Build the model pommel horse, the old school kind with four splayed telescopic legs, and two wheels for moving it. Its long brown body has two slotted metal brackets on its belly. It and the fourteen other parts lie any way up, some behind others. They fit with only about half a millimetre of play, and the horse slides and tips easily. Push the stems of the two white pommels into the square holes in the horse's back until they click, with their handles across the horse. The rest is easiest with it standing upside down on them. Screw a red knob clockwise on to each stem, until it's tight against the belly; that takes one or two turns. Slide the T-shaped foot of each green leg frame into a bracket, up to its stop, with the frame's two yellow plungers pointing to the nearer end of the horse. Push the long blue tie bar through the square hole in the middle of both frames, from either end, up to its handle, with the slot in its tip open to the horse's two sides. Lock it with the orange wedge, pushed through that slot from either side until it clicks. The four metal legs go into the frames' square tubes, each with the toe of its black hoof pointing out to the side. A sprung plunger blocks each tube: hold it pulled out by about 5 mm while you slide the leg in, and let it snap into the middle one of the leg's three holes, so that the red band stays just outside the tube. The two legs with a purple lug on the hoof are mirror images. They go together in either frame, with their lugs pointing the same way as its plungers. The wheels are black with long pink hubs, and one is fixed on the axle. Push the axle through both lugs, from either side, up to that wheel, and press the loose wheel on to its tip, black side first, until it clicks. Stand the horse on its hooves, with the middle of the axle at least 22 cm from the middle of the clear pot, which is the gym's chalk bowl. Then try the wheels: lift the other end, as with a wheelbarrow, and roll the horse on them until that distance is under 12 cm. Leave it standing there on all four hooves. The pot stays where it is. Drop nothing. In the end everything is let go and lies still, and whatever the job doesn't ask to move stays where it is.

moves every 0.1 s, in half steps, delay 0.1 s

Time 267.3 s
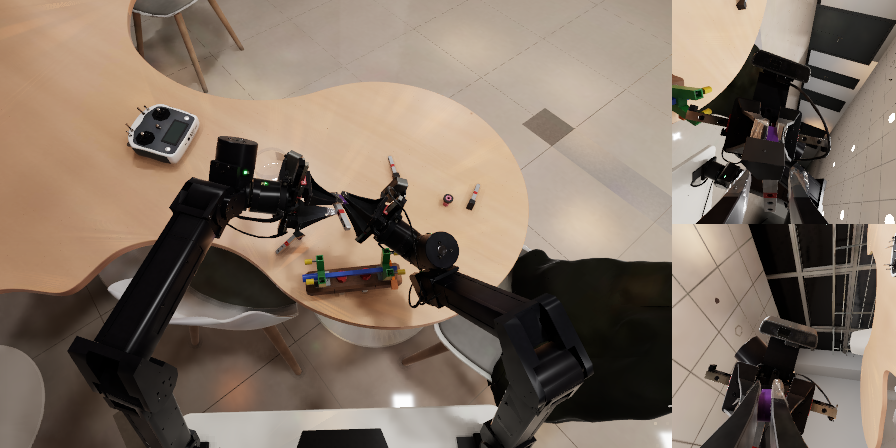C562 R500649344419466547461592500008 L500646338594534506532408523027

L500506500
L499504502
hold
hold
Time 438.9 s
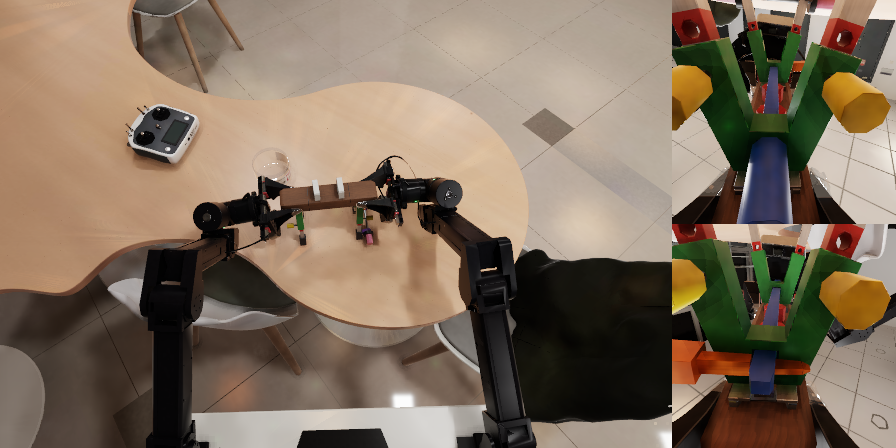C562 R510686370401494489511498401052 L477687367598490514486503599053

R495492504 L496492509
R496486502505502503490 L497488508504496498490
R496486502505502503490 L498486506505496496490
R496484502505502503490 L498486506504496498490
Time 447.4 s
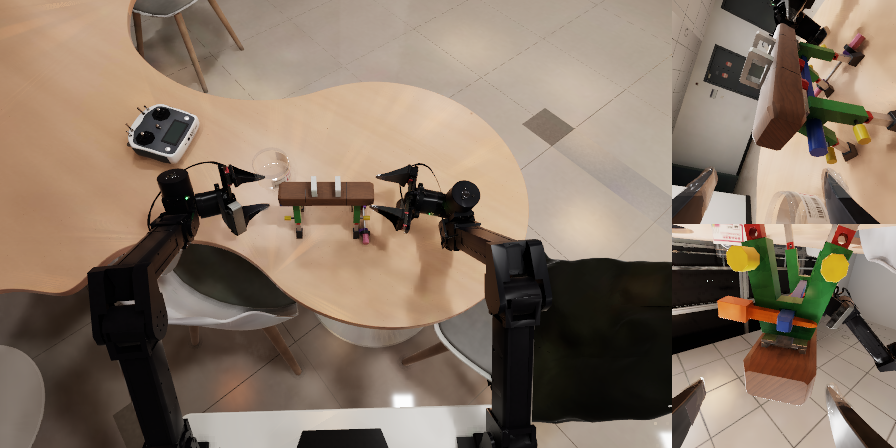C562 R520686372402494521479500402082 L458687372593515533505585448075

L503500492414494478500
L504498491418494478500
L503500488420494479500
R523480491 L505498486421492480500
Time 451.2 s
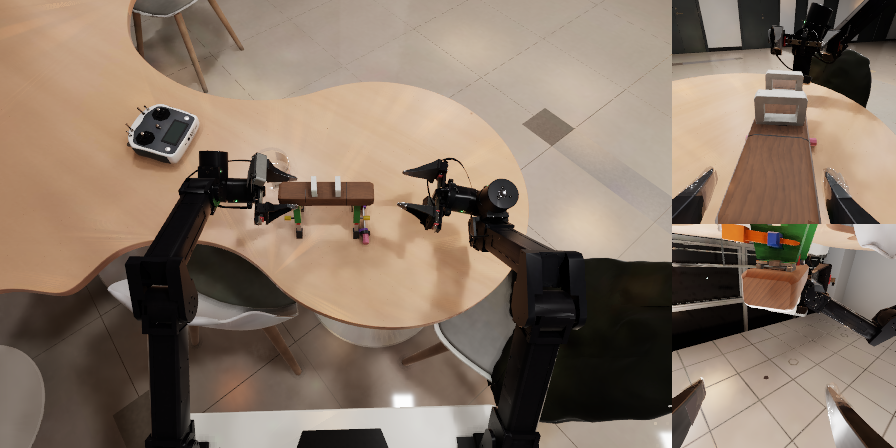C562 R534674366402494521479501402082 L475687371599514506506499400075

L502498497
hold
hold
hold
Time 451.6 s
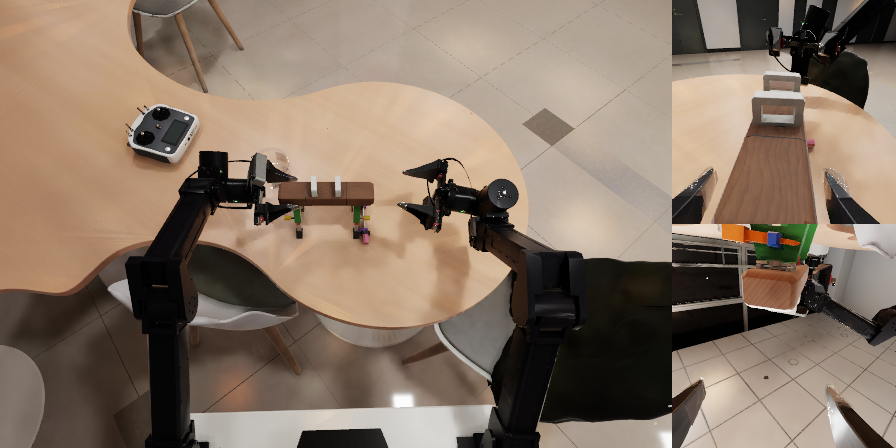C562 R534674366402494520479501402082 L475687371599514505505498400075

hold
L501500498
L502502497
L502502497
hold
L500494500
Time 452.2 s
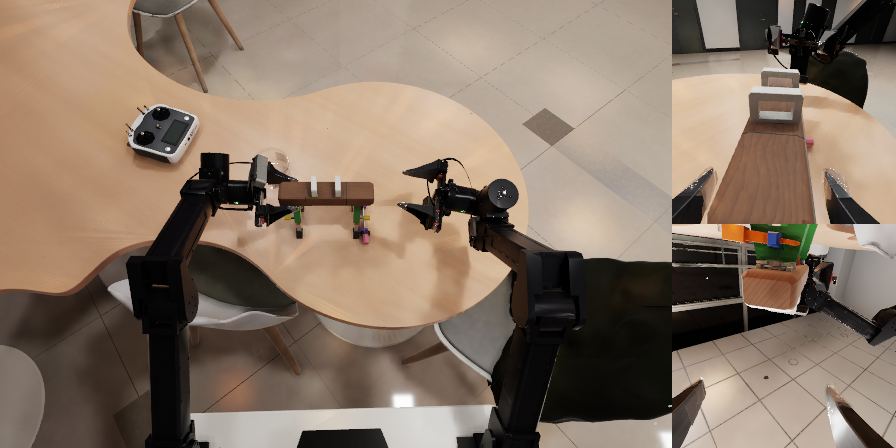C562 R534674366402494520479501402083 L476688370599514505505498400075

L500494500
L500494500
L500494500
L500494500
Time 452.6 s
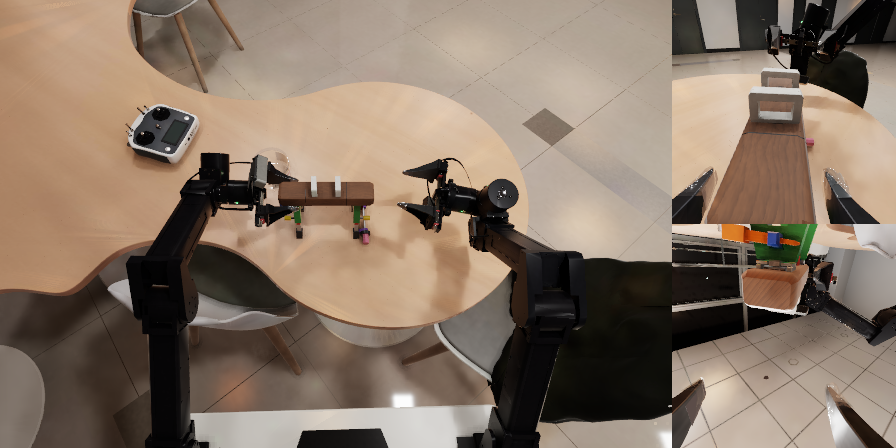C562 R534674366402494520479501402083 L476687370599513505505498400075

hold
hold
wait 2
L500500500500500500495
L500500500501500498495
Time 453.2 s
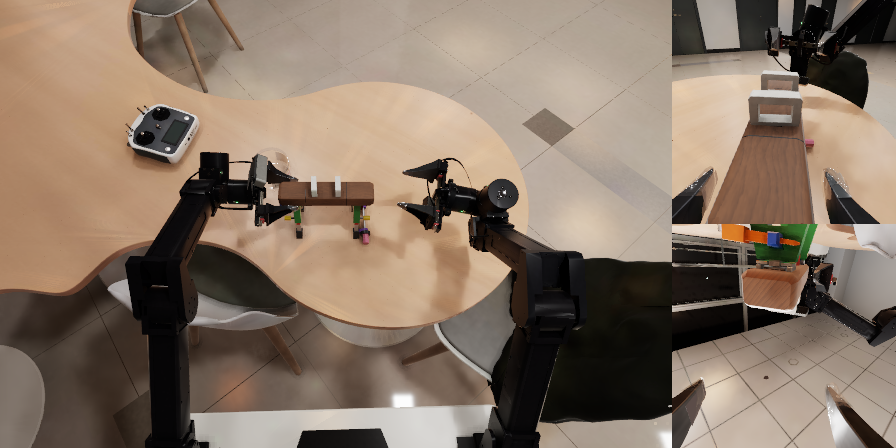C562 R534674366402494520479501402083 L476687370599513505505499400073

L500500500500500500490
L500498500500500500490
L500500500498500499490
L500502500498500499490
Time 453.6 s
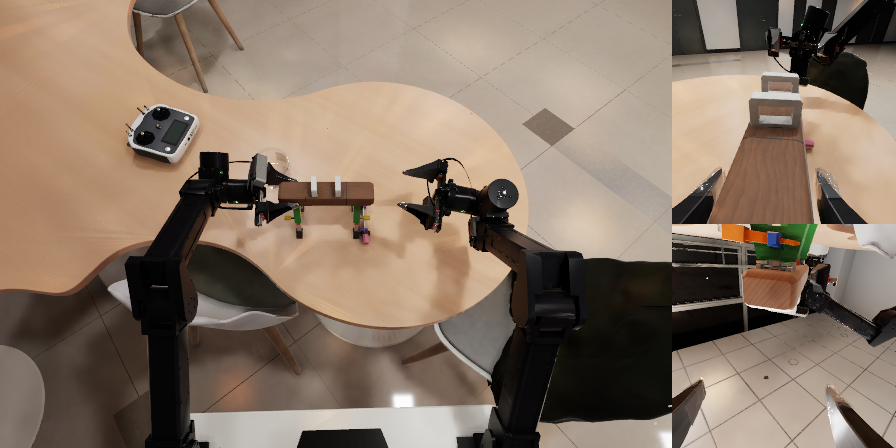C562 R534674366402494520479501402083 L476687370599513505505498400060

L500500500500500500490
L500500500500500500490
L500500500500500500490
L500500500500500500495
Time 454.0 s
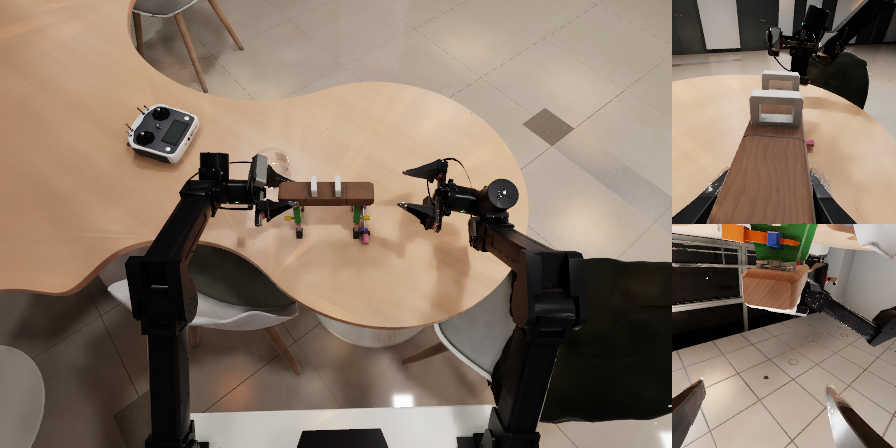C562 R534674366402494520479501402083 L476687370599513505505498400053

L500500500500500500495
L500500500500500500495
L500500500500500500505
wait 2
L507490500499500504500
L514482500499500512500
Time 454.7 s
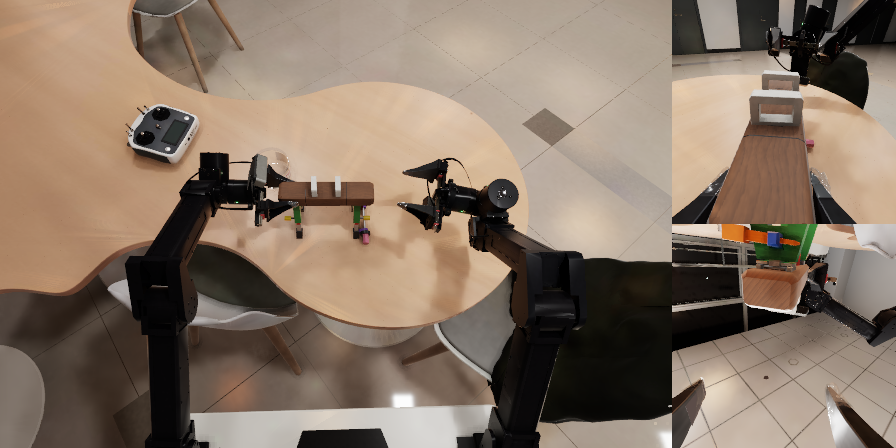C562 R534674366402494520479501402083 L476687370599514505506497400053

L520476499500500517500
L522474496500502517500
L509480487501496513500
L494488477500490507500
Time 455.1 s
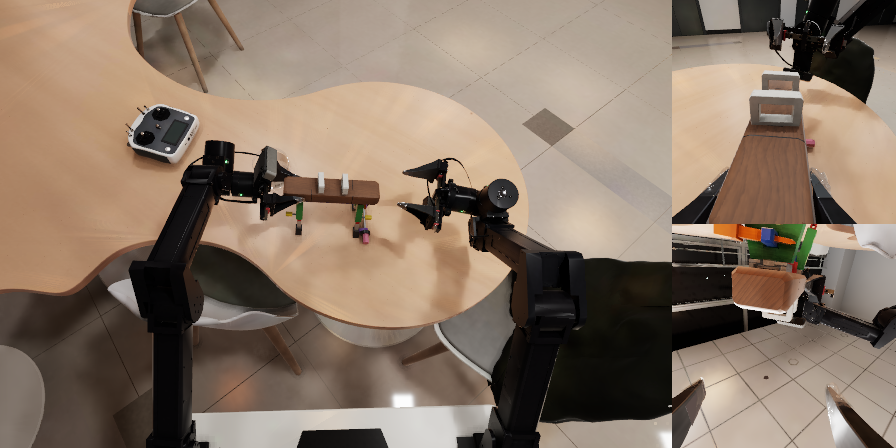C562 R534674366402494520479501402083 L480683370596526506507498400053

L481486470501480506500
L478476468505476503500
L477472463505470503500
L477474460505466503500
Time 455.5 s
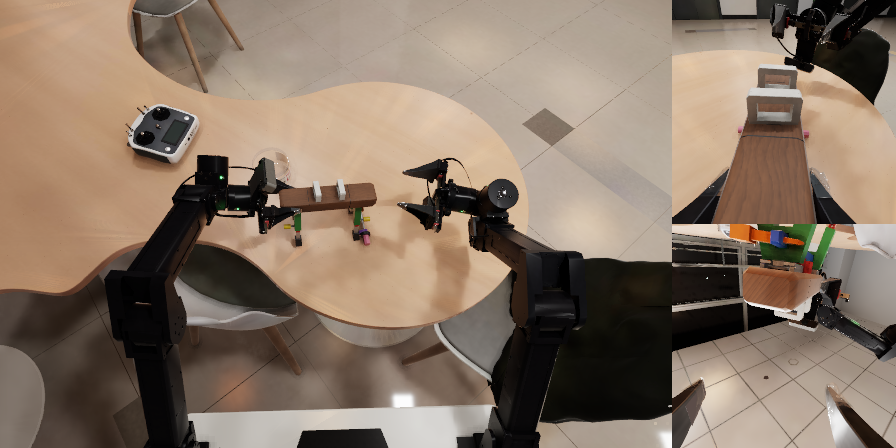C562 R534674366402494520479501402083 L477684363593531517519496402053

L477474455503462502500
L479476457504462501500
L482478456506460499500
L483482454507460497500
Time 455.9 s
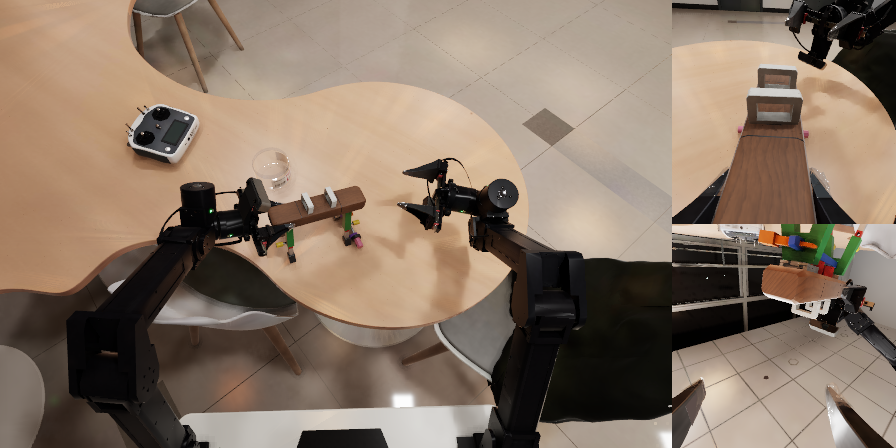C562 R534674366402494520479501402083 L472682350585535540544496411053

L487482452507458497500
L489482452508458498500
L494482452508456498500
L495482453507456497500
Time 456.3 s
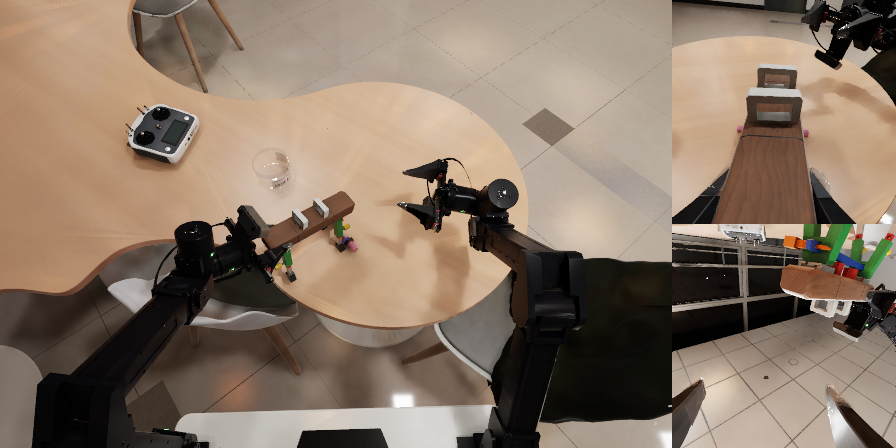C562 R534674366402494520479501402083 L471682338571536560565497424053

L498482453507456497500
L500482454508454496500
L504482455508454496500
L506482456508452496500
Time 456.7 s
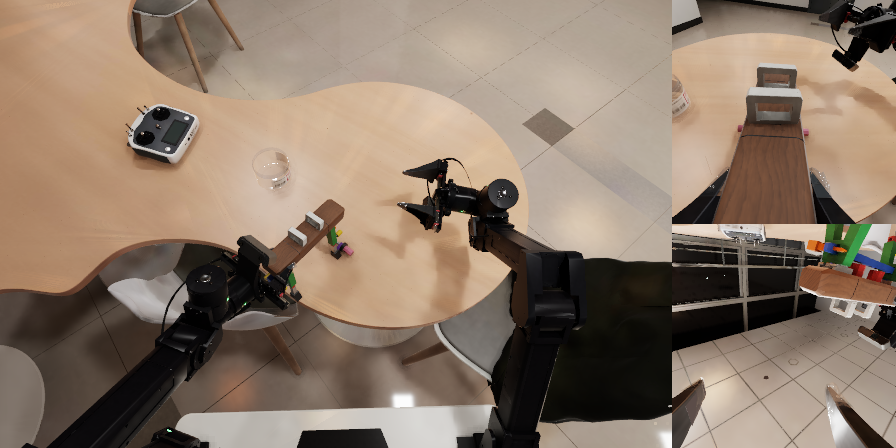C562 R534674366402494520479501402083 L472682326554536576582497443053

L510482456508452496500
L510482456508450496500
L515482457508450496500
L516482458506450495500
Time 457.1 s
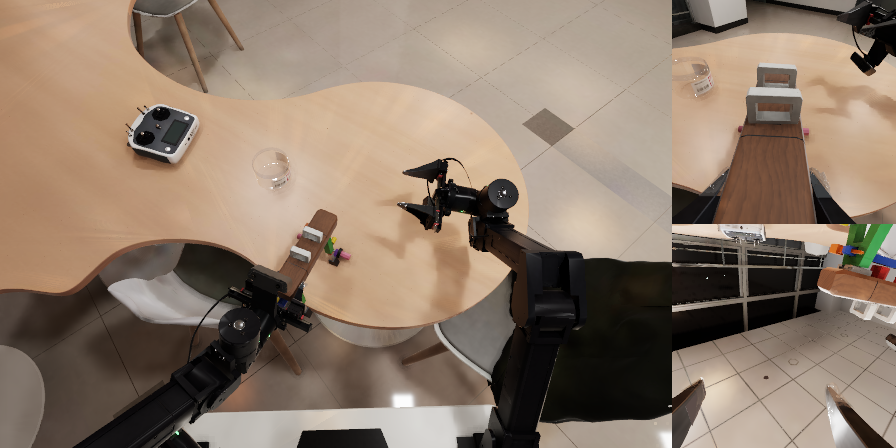C562 R534674366402494520479501402083 L477682315533536587594499465053

L521482461506448495500
L525482464506446495500
L530482484506442495500
L532484503508440496500
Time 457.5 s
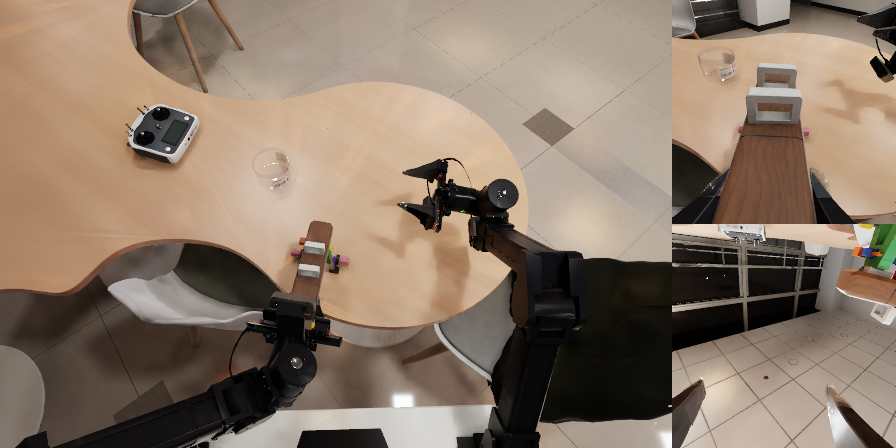C562 R534674366402494520479501402083 L485682307509537593600500491053

L513484509509458494500
L491486506509476497500
L481484506510484500500
L483484508511486502500
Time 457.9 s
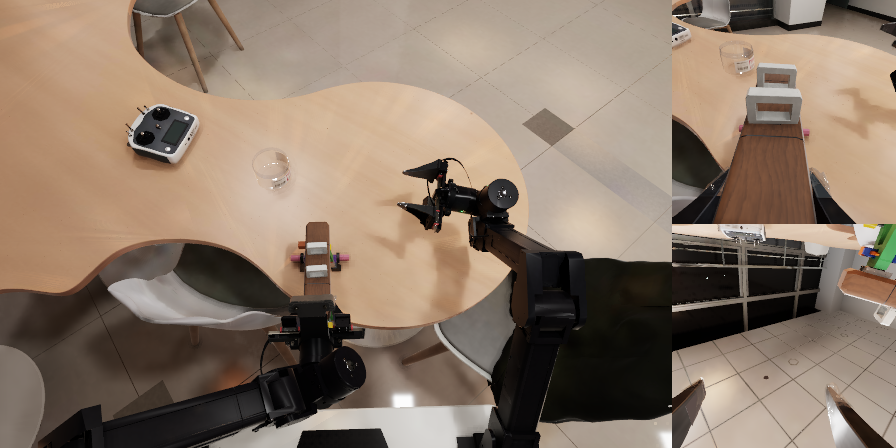C562 R534674366402494520479501402083 L489681308498537593600497504053

L483486508511488502500
L483486508511488502500
L484484506511488502500
L487486505509490501500
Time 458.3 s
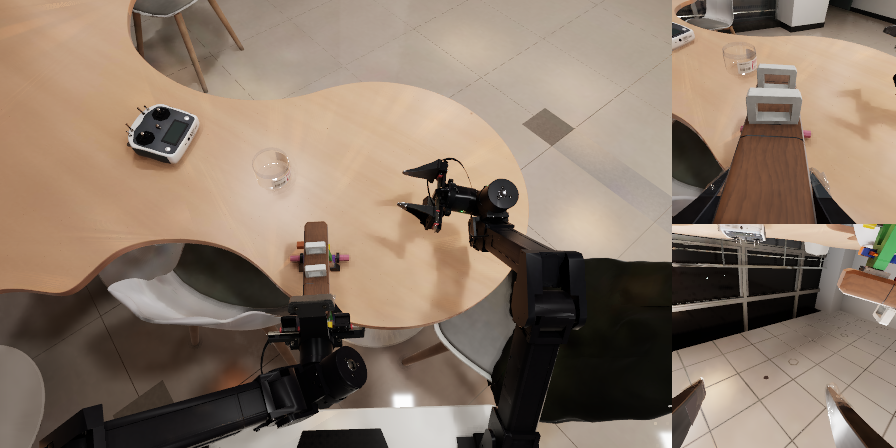C562 R534674366402494520479501402083 L488681308495536593600498507053

L492490504506494502500
L498494503
L499494502
L499494502
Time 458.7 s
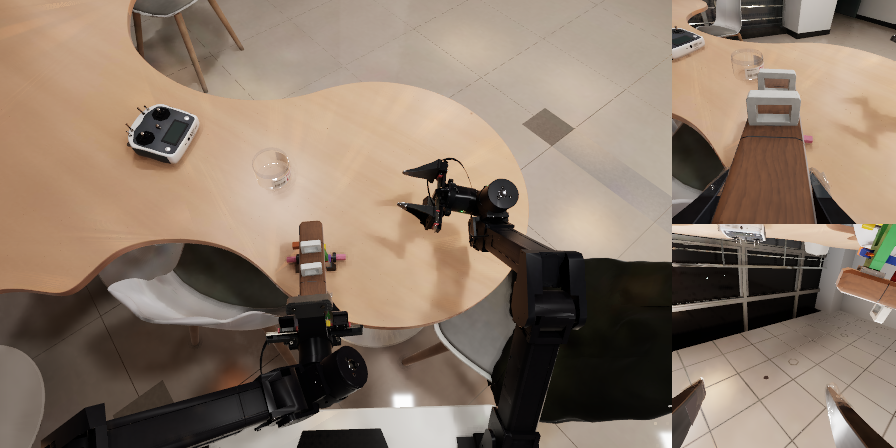C562 R534674366402494520479501402083 L487680309492534594600498509052

L500496500
hold
hold
hold
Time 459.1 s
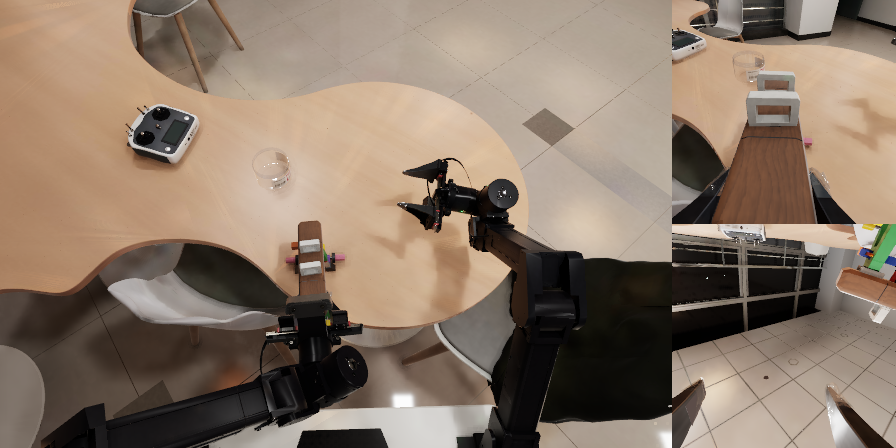C562 R534674366402494520479501402083 L487680309492533594600498510052

hold
L509502511500494500500
L519502525499486502500
L522504539497480501500
L518504544497476501500
L512506554497476501500
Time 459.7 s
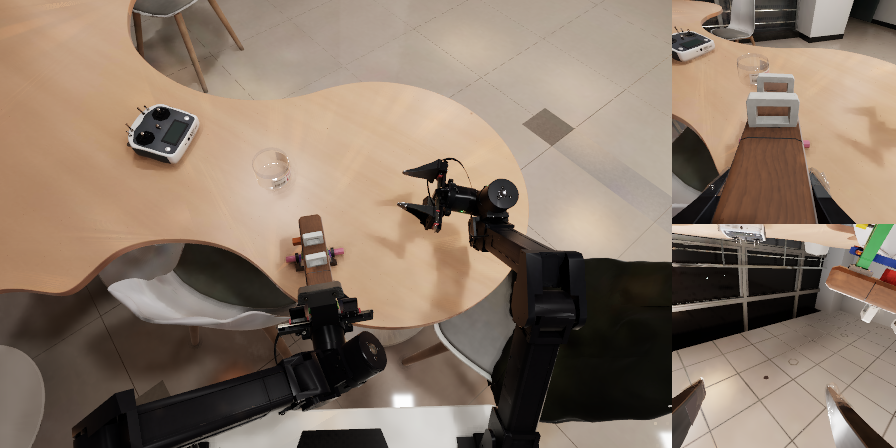C562 R534674366402494520479501402083 L491679316481533593598498521052

L507508561497476501500
L500508568497478501500
L494508569496480502500
L487506569496482502500
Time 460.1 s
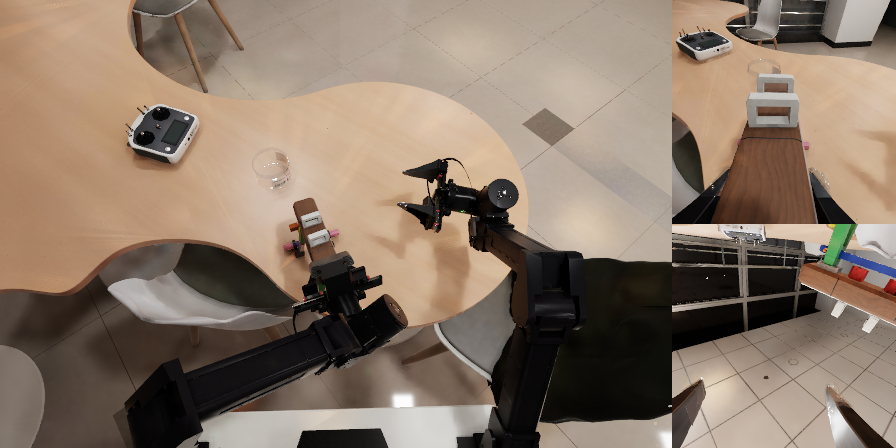C562 R534674366402494520479501402083 L493679329467532589593498536052

L484506569496486502500
L482506570496488502500
L480506571496490502500
L479506570494492501500
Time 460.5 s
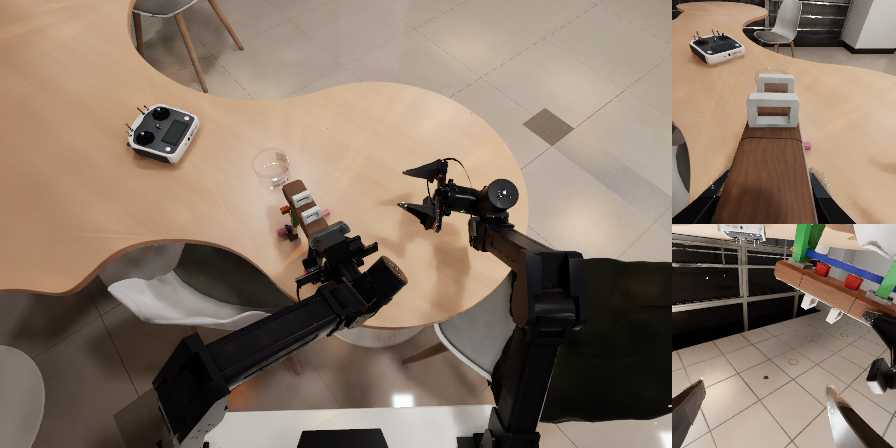C562 R534674366402494520479501402083 L490679341458532585589498545052

L478506567496494499500
L482508555
L487508544496500499500
L494508534
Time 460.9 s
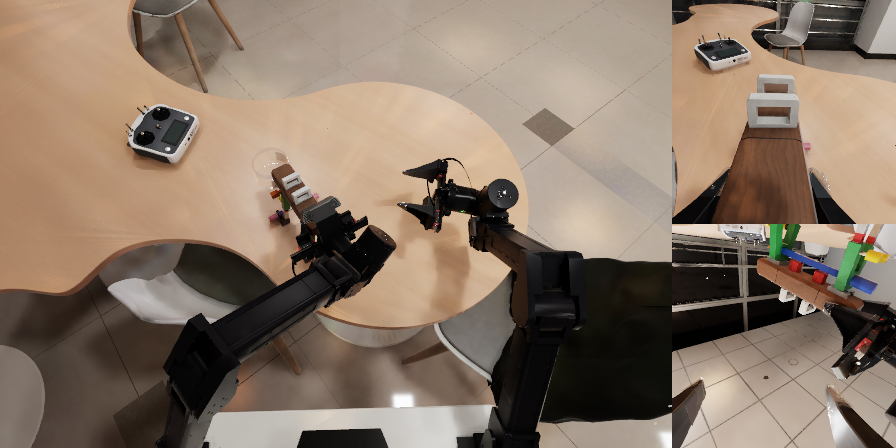C562 R534674366402494520479501402083 L484679354453532582586498550052

L495508528496502499500
L500508517
L503508509495504497500
L509516497502504501500
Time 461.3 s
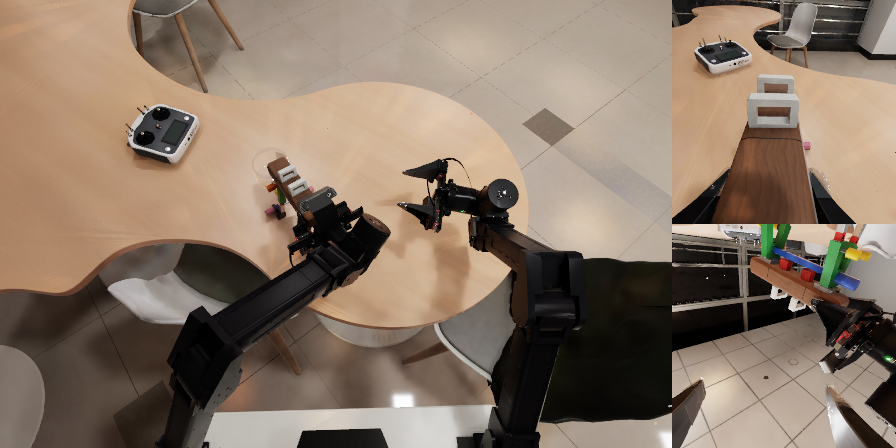C562 R534674366402494520479501402083 L483679358452531582586498551052

L515526486507504505500
L518532481512504508500
L519532479512504508500
L516530484510504507500
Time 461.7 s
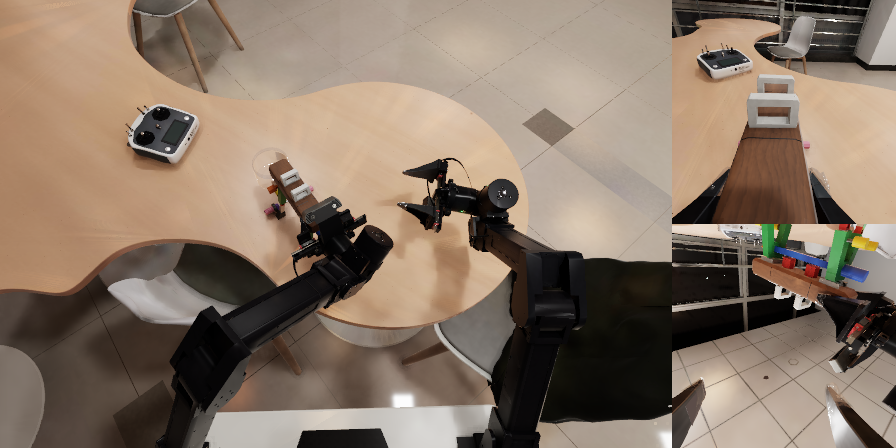C562 R534674366402494520479501402083 L485682355450522584586498551052

L512528489508504506500
L510524492504504505500
L510522492502506504500
L508518496501506503500
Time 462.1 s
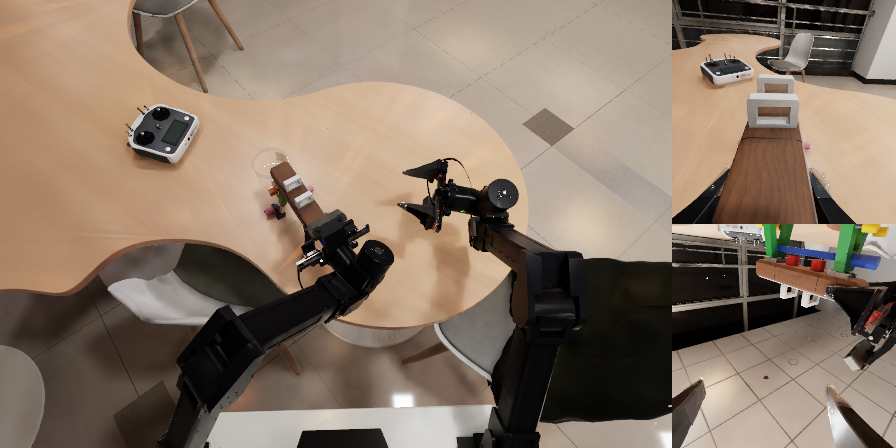C562 R534674366402494520479501402083 L486685353449515585586497552052

L507516500498506503500
L506514502496506502500
L506512502494506501500
L506512502496506499500
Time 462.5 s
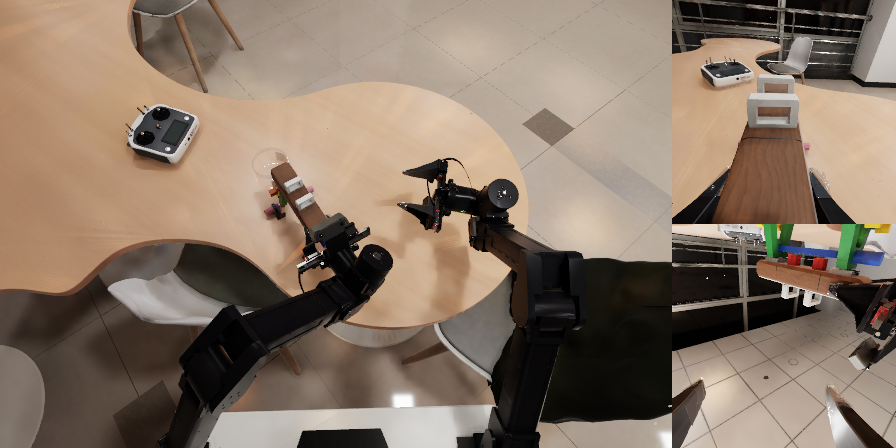C562 R534674366402494520479501402083 L486685352449513585586497552052

L506512502494506501500
L506512502494506501500
L505510503496506499500
L506508502496504499500
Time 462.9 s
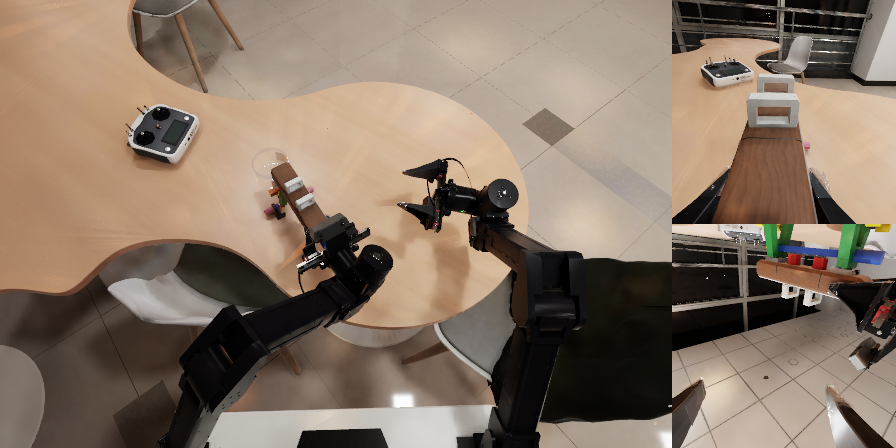C562 R534674366402494520479501402083 L486686352450514585586499551052

L505506503
L503504502
L503502502
L503502502
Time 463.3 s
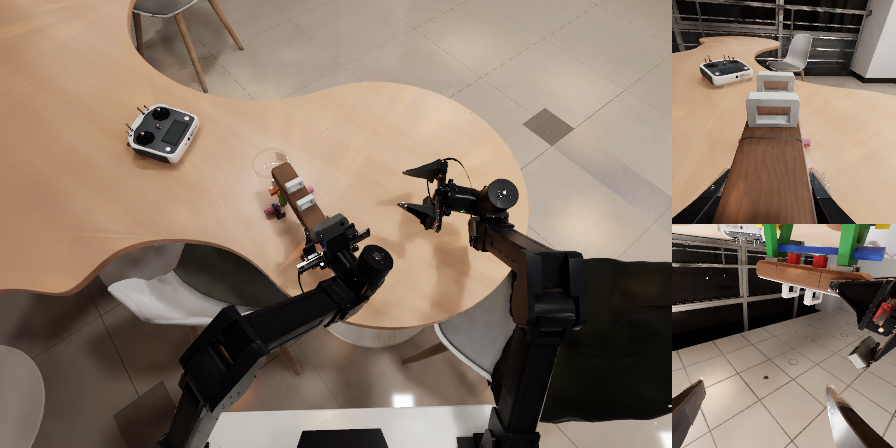C562 R534674366402494520479501402083 L486686352450515585586499551052

L504502501
L504502501
hold
hold
